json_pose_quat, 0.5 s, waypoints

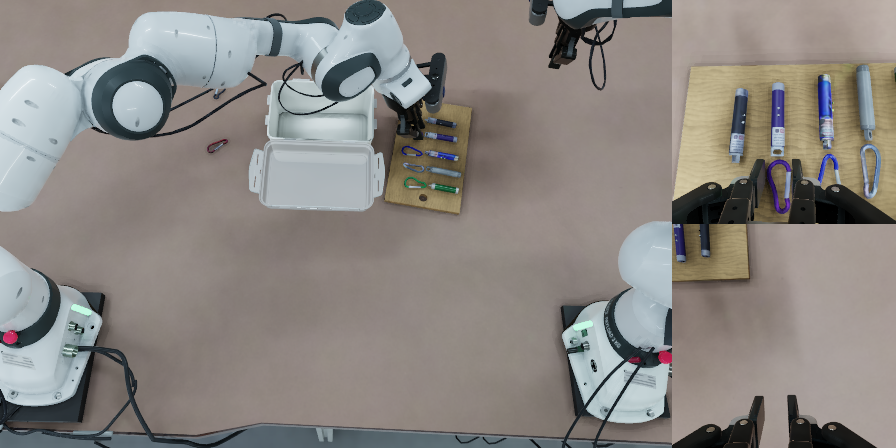R 547 -444 159, 0 -1 -100, 98 -17 0, 23. L 449 -175 30, -7 -38 -92, -98 18 0, 27. Camera -271 -11 1123, 41 1 -91, 3 -100 1
{"right": {"position": [0.547, -0.444, 0.159], "rotation": [0.001, 0.766, 0.643, -0.003], "gripper": 0.023}, "left": {"position": [0.449, -0.175, 0.030], "rotation": [0.152, 0.629, -0.752, 0.125], "gripper": 0.027}}

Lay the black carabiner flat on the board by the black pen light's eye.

{"right": {"position": [0.546, -0.444, 0.159], "rotation": [0.001, 0.766, 0.643, -0.004]}, "left": {"position": [0.448, -0.165, 0.065], "rotation": [0.153, 0.629, -0.752, 0.127], "gripper": 0.038}}
